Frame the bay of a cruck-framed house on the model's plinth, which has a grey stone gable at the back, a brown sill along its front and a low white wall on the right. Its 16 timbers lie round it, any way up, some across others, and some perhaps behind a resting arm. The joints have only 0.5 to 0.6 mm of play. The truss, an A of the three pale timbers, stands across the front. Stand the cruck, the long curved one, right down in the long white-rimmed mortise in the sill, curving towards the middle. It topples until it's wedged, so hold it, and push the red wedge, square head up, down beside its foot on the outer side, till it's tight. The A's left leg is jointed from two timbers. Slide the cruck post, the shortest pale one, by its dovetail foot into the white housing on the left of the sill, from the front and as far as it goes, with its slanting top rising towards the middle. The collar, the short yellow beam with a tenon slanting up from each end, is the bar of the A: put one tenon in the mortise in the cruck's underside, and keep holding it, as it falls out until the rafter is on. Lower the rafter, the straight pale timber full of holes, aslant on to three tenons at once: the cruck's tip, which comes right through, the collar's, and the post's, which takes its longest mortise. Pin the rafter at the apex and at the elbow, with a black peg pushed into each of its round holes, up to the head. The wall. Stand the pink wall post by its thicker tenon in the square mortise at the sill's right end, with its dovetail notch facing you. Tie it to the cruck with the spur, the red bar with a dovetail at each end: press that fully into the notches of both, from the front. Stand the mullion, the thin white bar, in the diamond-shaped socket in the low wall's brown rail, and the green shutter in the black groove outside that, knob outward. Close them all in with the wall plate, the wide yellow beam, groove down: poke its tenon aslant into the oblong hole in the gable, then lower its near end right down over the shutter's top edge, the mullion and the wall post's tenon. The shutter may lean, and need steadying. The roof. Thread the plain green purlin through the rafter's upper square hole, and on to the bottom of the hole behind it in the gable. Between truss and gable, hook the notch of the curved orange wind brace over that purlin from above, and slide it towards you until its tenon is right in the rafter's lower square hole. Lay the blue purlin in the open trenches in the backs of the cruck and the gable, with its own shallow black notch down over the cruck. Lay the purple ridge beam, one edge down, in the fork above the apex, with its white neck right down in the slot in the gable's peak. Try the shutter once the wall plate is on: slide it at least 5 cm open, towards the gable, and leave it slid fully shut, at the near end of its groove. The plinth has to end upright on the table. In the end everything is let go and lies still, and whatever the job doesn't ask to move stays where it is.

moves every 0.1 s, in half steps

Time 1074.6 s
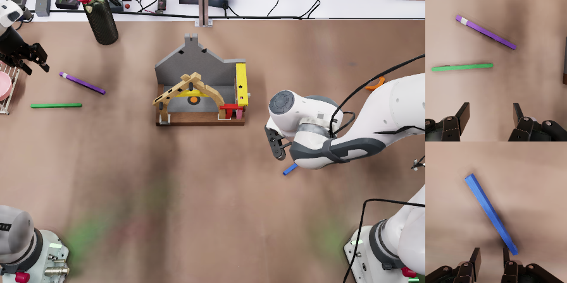C564 R582761376543590508474504596032e616616313 L362720424523597499597477500060e362615312

R521508520510440492500 L496496502503490499500
R518510521510442492500 L496496500502492501500
R517510522510446492500 L497498498
R513502525509460494500 L498498496
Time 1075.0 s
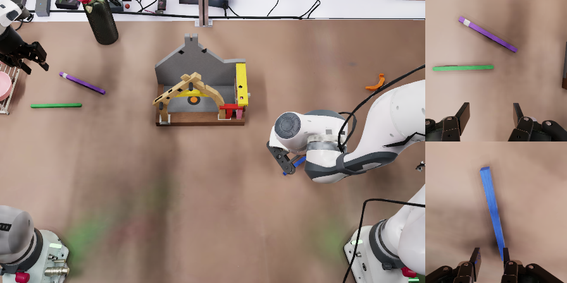C564 R584765375541588522448502586032e617616313 L362720424523597501597477504060e362615311

R512498526508474495500
R510496530508484495500
R509498534508488495500
R511502535508490495500
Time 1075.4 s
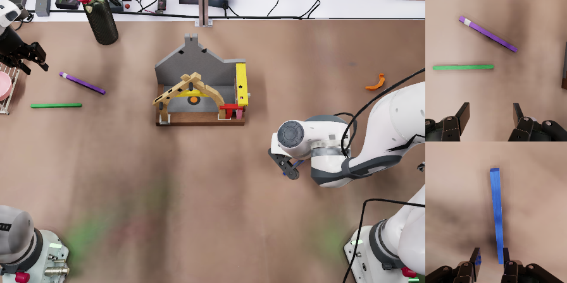C564 R584767375540588526441502581032e617616313 L362720424523597501597477504060e362615311

R513506536508492495500
R515510536508494495500
R514508537507496497500
R513506536507498497500
